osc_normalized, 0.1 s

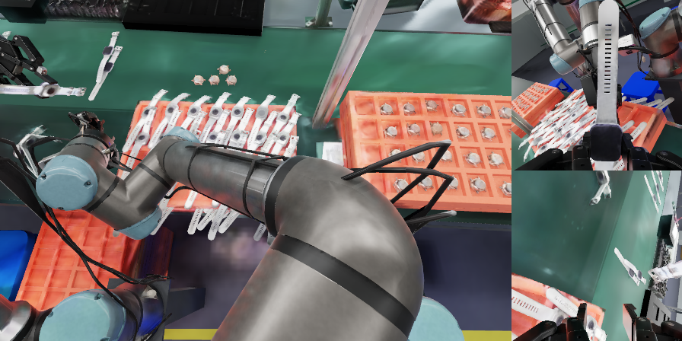R 418 382 173, 70 33 -64, 57 28 77, 42. L 481 486 261, -45 -77 -45, -58 64 -51, 35. Camera 76 -5 737, 39 1 -92, 1 -100 -1

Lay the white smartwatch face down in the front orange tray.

[0.010, 0.061, 0.081, 0.231, 0.002, -0.049, 0.05, 0.000, 0.000, 0.000, 0.000, 0.000, 0.000, 0.78]
